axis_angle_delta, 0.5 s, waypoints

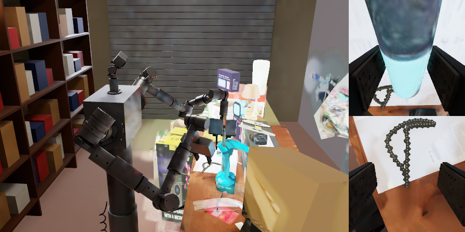R 447 32 73, 23 45 -87, 90 -44 1, 61. L 537 228 47, -2 -27 -96, 99 -12 1, 41. Base. Head 12 42. Camera 475 -1288 781, -12 93 -34, 99 13 0

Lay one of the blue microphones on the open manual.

right position: 0.0 0.0 0.0; rotation: 0.69 -0.19 -0.69 0.1; gripper: 6.0
left position: 0.0 0.0 -1.2; gripper: 5.9
base: 0.0 0.0 0.0
head: -0.1 -0.1
